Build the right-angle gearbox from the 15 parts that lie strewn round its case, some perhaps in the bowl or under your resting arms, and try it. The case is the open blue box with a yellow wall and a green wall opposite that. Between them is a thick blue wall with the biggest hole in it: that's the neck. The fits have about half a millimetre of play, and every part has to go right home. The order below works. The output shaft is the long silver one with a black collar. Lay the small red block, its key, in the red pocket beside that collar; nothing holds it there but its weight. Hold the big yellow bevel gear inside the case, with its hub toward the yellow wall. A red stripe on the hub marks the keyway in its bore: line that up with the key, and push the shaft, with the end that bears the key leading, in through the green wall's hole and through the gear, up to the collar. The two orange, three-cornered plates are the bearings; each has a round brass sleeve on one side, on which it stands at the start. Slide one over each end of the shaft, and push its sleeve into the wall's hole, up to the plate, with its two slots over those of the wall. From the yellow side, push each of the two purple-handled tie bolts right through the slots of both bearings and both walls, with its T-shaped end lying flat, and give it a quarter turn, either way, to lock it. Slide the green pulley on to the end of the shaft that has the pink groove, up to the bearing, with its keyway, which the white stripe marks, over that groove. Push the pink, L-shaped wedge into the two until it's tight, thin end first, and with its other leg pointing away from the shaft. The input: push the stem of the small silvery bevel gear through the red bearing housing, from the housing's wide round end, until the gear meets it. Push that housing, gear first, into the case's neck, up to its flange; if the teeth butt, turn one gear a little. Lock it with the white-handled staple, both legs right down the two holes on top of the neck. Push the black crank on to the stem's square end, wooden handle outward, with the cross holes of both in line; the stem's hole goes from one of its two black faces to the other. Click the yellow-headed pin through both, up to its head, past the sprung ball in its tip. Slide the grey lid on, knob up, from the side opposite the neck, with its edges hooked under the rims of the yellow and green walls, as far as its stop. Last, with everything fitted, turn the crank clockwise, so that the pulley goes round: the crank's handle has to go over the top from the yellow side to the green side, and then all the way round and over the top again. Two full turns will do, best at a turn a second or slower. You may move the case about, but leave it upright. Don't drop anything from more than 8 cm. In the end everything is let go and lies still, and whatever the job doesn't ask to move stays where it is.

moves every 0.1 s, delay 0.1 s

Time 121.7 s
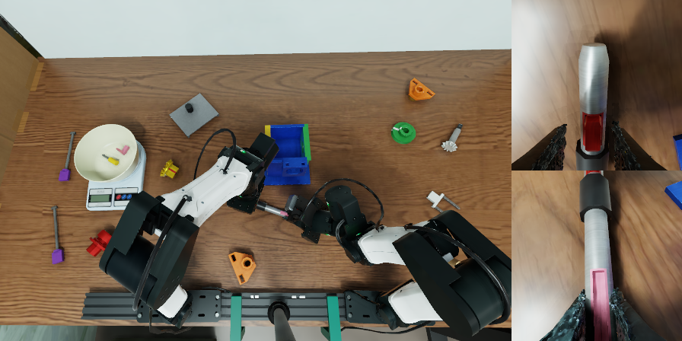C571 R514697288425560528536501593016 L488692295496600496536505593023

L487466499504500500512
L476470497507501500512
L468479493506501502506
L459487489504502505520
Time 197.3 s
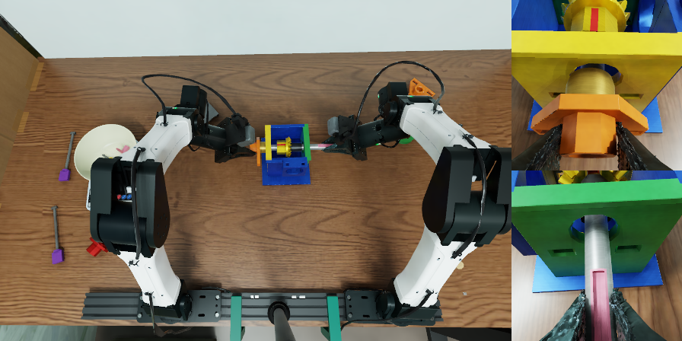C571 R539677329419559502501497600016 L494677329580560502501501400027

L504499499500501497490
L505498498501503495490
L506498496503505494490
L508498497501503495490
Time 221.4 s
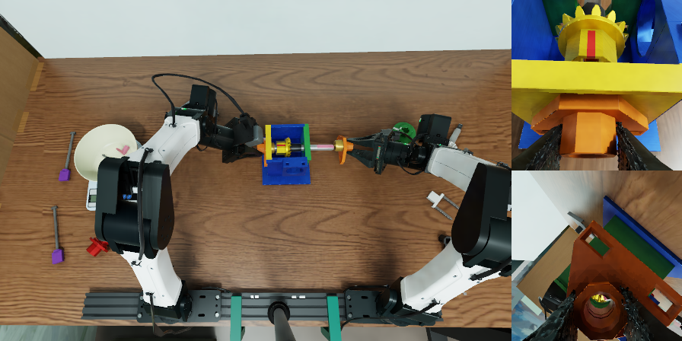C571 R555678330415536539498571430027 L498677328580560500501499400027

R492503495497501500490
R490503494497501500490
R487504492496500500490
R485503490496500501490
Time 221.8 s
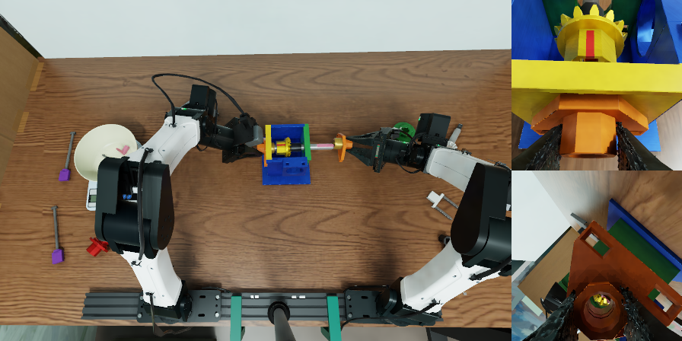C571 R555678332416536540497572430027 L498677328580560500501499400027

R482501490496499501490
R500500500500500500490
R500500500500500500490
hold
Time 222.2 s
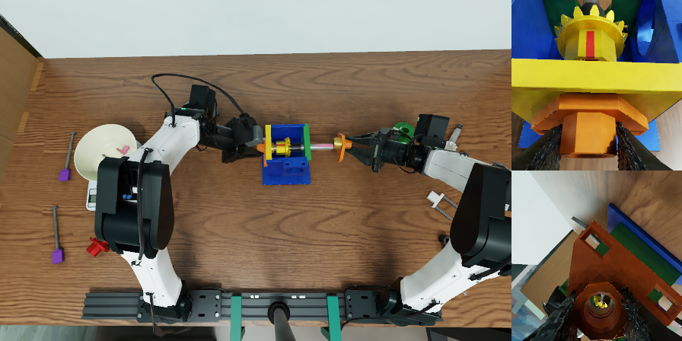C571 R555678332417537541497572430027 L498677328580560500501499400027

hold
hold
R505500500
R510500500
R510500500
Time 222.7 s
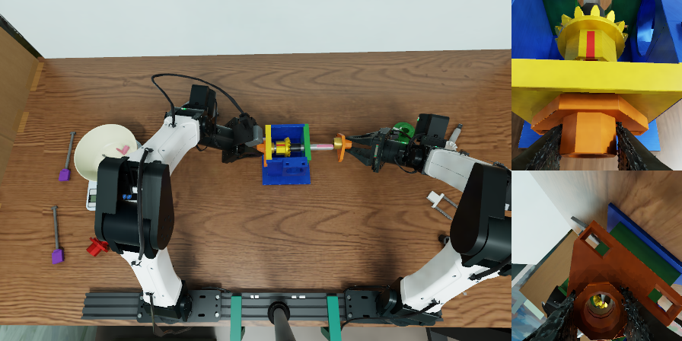C571 R555679332416537541497571430027 L498677328580560500501499400027

R508502498501499501490
R507504496500498502490
R505504496
R504503497500498501490
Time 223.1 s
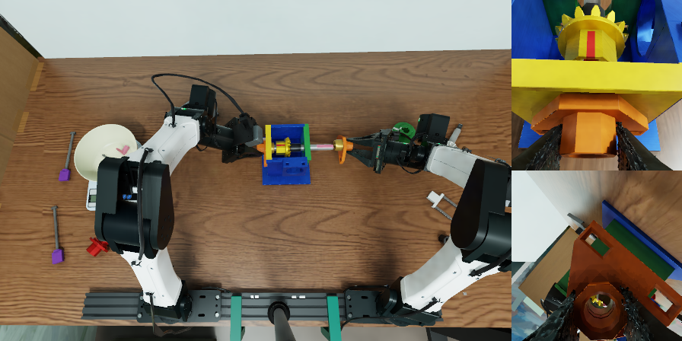C571 R556680331414536538498570428027 L498677328580560500501499400027

R502500497500499501490
R499500499
R497499500
R497500499
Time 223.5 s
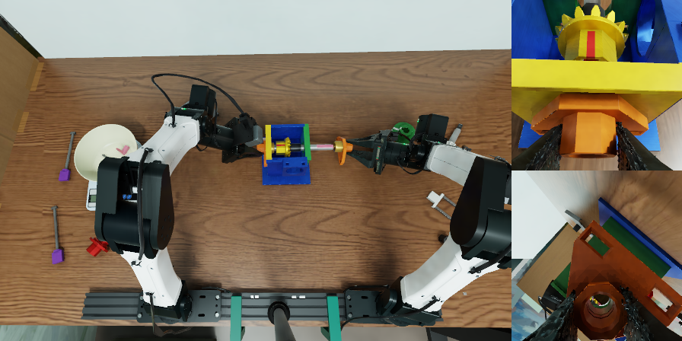C571 R555680331414535537498571429027 L498677328580560500501499400027

R498501496
R497502495
R497502495
R497502494
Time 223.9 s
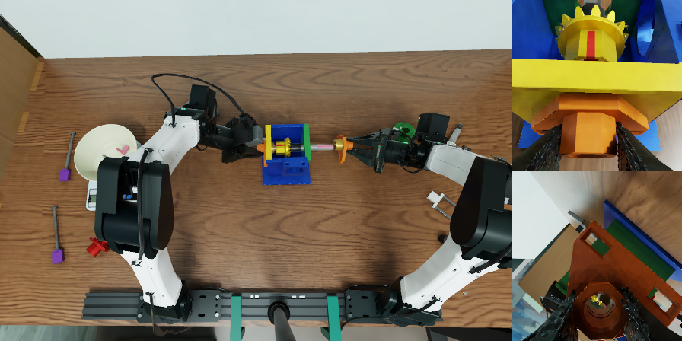C571 R556679332414535538498571430027 L498677328580560500501499400027

R497502494
R498502494
R498502494
R498502494
R498502494
R498502494
R498502494
R498501496
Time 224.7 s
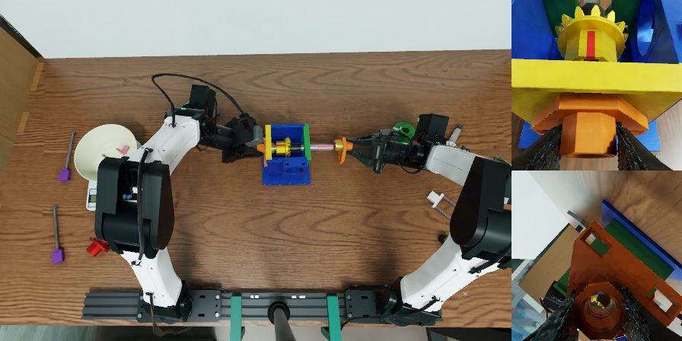C571 R555680331414535537497570428027 L498677328580560500501499400027

R499499498
R499498500
R500497500
R500497500
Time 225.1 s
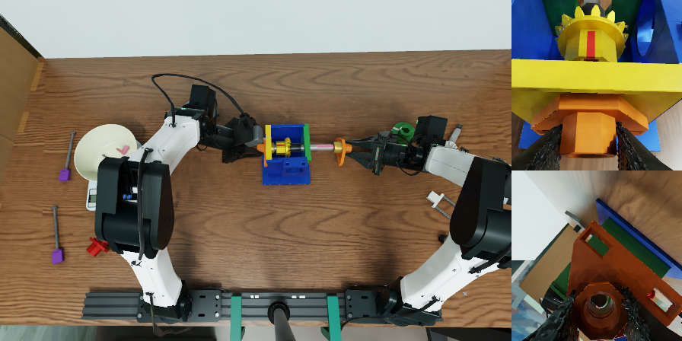C571 R555681330414535537497569427027 L498677328580560500501499400027

R500497500
R500497500
R500497500
R500497500
R500497501
R500497501
R500497501
R501498501
R501498501
R499498501
R498498501
R497498500
R497498500
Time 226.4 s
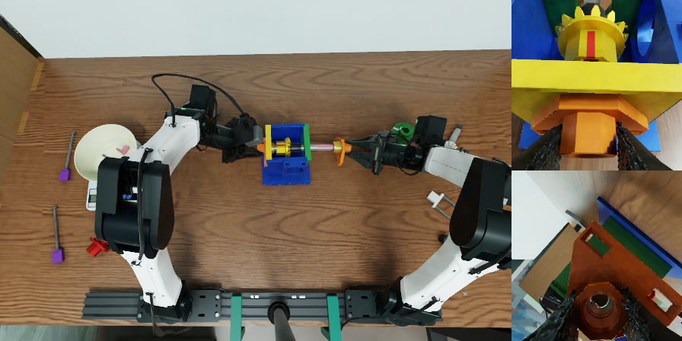C571 R554680330414535537497569428027 L498677328580560500501499400027

R498498500
R498499500
R498499500
R497499500
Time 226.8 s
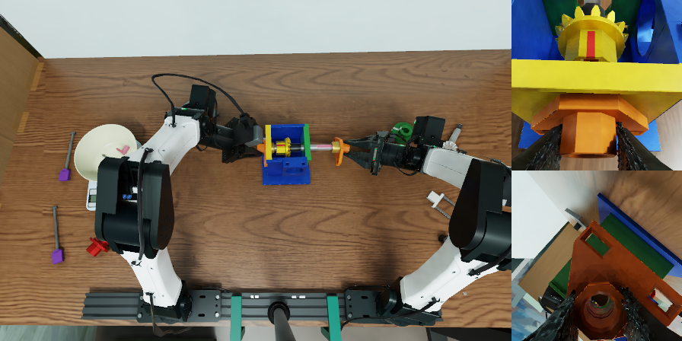C571 R553680330414534537497569428027 L498677328580560500501499400027

R497499501
R496499501
R496499501
R495499500
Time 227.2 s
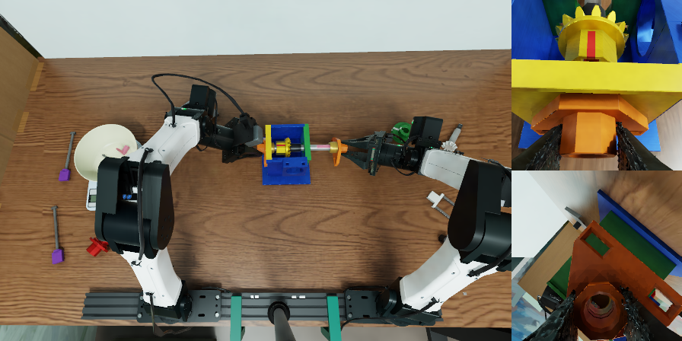C571 R551680330413534537497570428027 L498677328580560500501499400027

R494498500
R494498500
R493498501
R493498501
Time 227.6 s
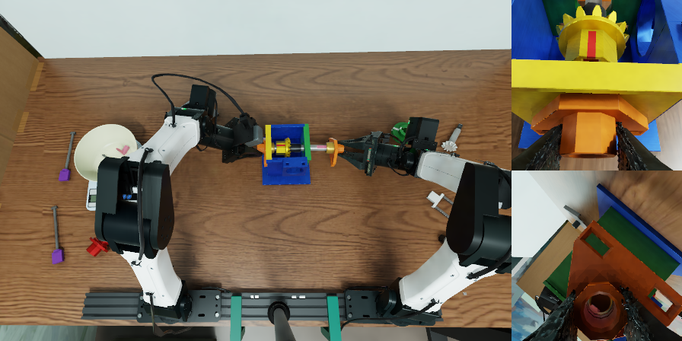C571 R549679329414534537497570429027 L498677328580560500501499400027

R493498501
R493498500
R493498500
R493498500
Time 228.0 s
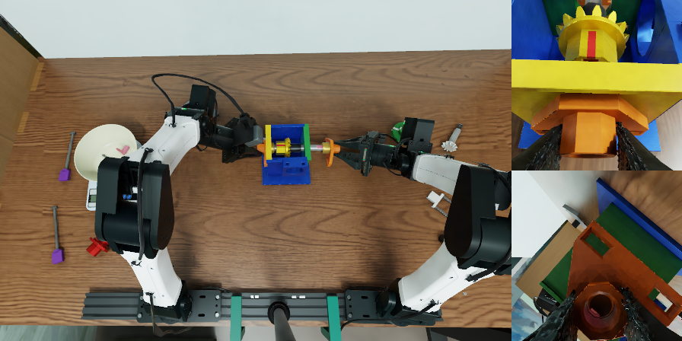C571 R546679329414535537497570428027 L498677328580560500501499400027

R495498501
R497498501
R499498501
R500498501
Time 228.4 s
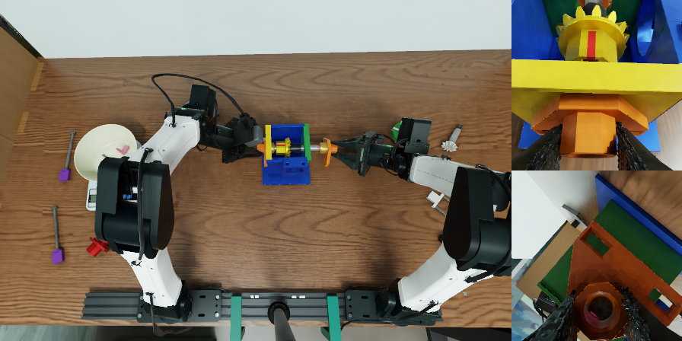C571 R545679329414535537497569428027 L498677328580560500501499400027

R500498501
hold
hold
hold
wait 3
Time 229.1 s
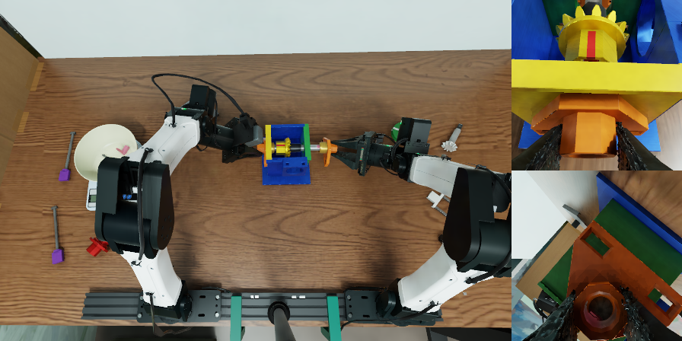C571 R545679329414535537497569428027 L498677328580560500501499400027

hold
R498499500
R495498500501500498490
R493497499501501498490
R492497498501502497490
R495499498
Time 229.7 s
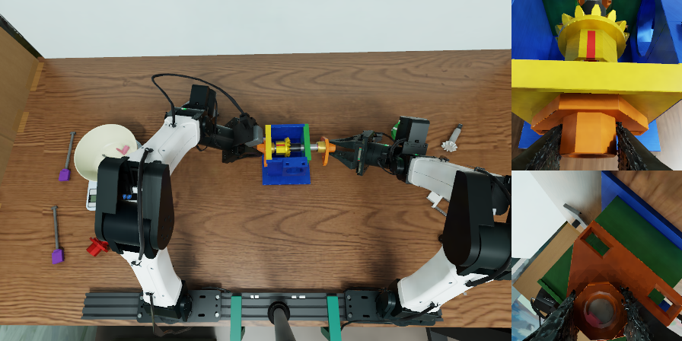C571 R543678329415536538499571430027 L498677328580560500501499400027

R496499499
R495499499499501499490
R493499499500501498490
R493498499
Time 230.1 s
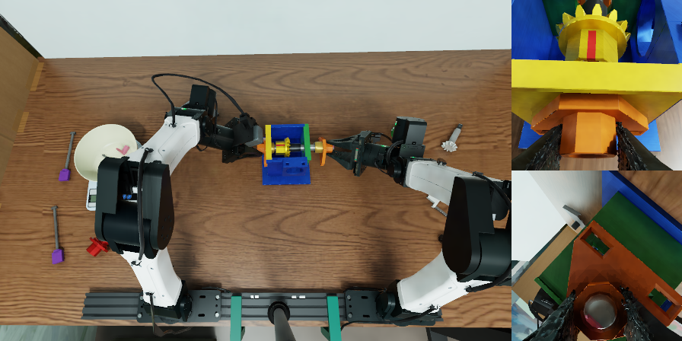C571 R541677329416538540499572430027 L498677328580560500501499400027

R493498500
R492498499499500499490
R490498499
R489497499500499498490
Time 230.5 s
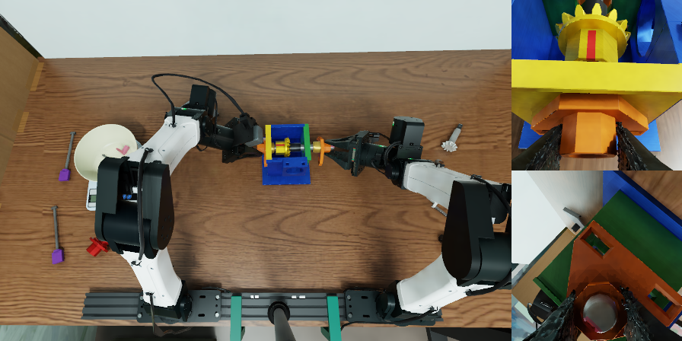C571 R541677329417539541499571430027 L498677328580560500501499400027

R500500500500500500490
hold
hold
hold
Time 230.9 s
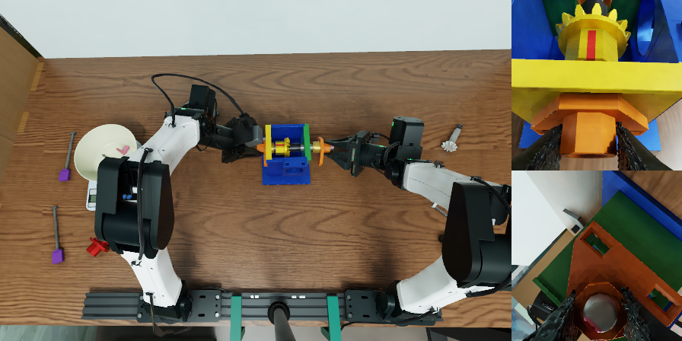C571 R540677329418540541499571430027 L498677328580560500501500400027

R499500500500500500514
hold
R496501500
R494503499499500499491
R493505499498500498491
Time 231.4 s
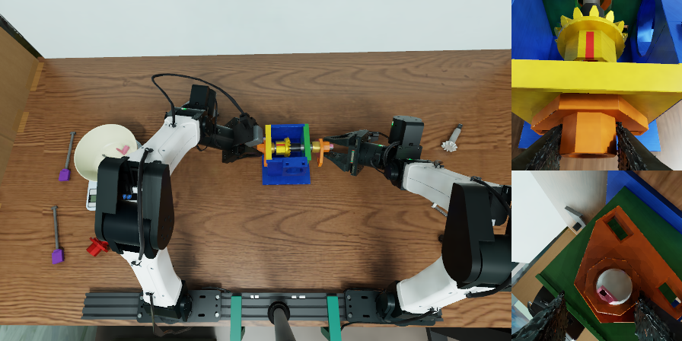C571 R539676329417538541499572431037 L498677328580560500501499400027

R496505500498501498495
R500505501498502498495
R503505502499503498495
R503505502499503498500
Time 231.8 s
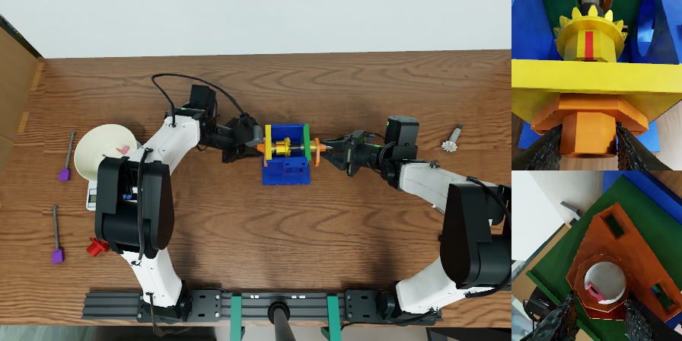C571 R537676328416538539500571430028 L498677328580560500501499400027

R503505503499503498500
R503504503499502497500
R503504503499502497500
R503504503500502497474
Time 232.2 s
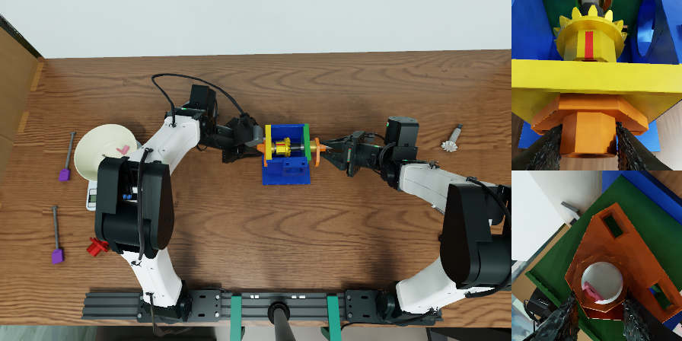C571 R537676328416538539500571430027 L498677328580560500501499400027

R503504503500502497474
R503504503500502497477
R503504503500502497477
R503504503500502497477
R503504503500502497490
R503504503500502497490
R502503503500502498490
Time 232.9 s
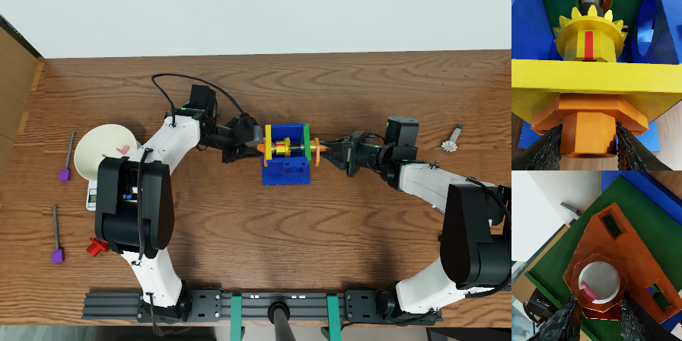C571 R537676328416539539500571430024 L498677328580560500501499400027

R501502503
R500501503
R500500503
R500501502
R500501502
R500501502
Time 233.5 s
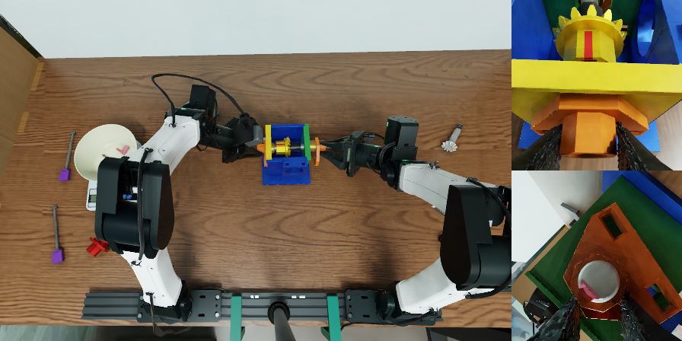C571 R537676328417539539500571430024 L498677328580560500501499400027

R500502502
R500502502
R500502502
R500502502
R500502502
R501501502
R501501502
R501501502
R501502502
R501502503
R501503503
R501504504
R501504504
R501504504
R501504504
R501504504
R501504503
R502504503
R502504503
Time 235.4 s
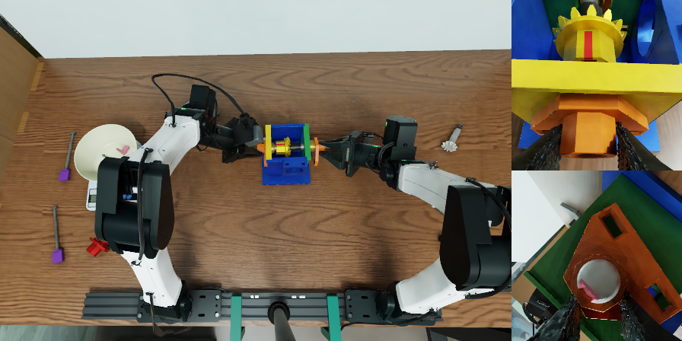C571 R537676328417539539500571430024 L498677328580560500501499400027

R502504503
R502504503
R502504504
R502504504
R502504503
R502504503
R502504504
R502504504
R502504503
R502504503
R502504503
R502504503
R502504503
R502504503
R502504504
R502504504
R502504503
R502504503
R502504504
R502504503
R502504503
R502504504
R502504503
R502504503
R502504503
R502504503
R502504503
R502504503
R502504503
R502504503
R502504503
R502504503500502499490
R502504503
R502504503
R502504504
R502504504
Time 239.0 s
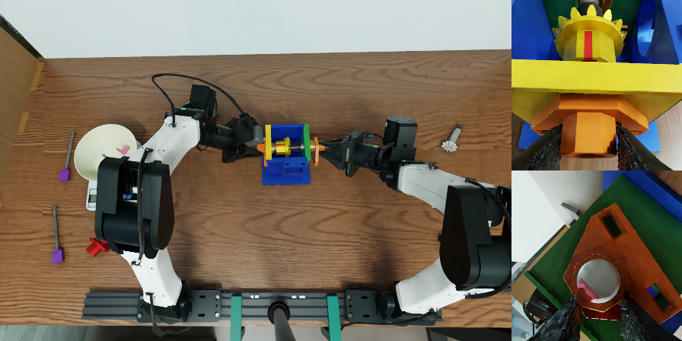C571 R537676328417539540500571430024 L498677328580560500501499400027

R502504503
R502504504
R502504504
R502504504
R502504504
R502504503
R502504503
R502504503
R502504504
R502504504
R502504503
R502504504
R502504503
R502504503
R502504503
R502504503
R501502502499501499516
R500500500500500500516
R499500500500500500515
R499498498
R500500499496498502500
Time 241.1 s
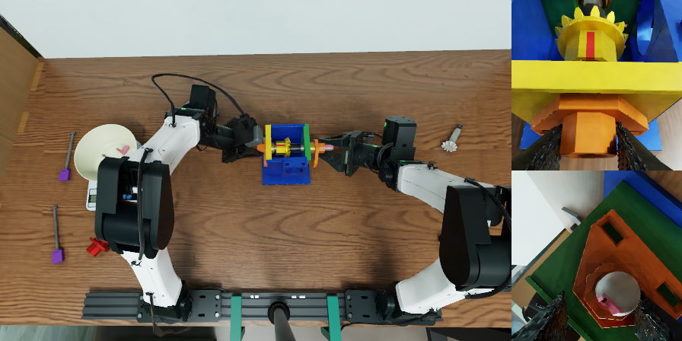C571 R537676329418540541500572430040 L498677328580560500500500400027

R500501500492497502500
R501501503489497503500
R501500507489496503500
R501505506487496503500
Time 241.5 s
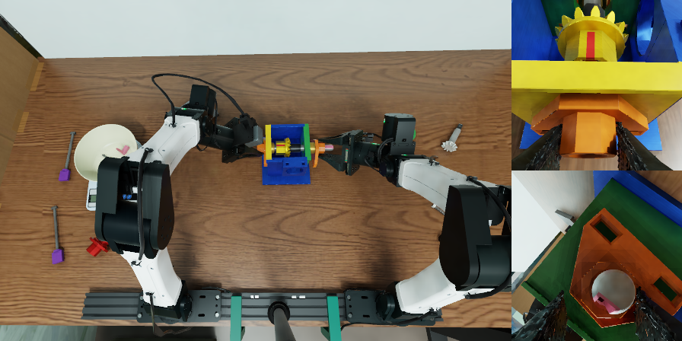C571 R537676329418544537501564423040 L498677328580560500500500400027

R501507505487495504500
R501505504492496504500
R501502503497497504500
R501501501499497504500
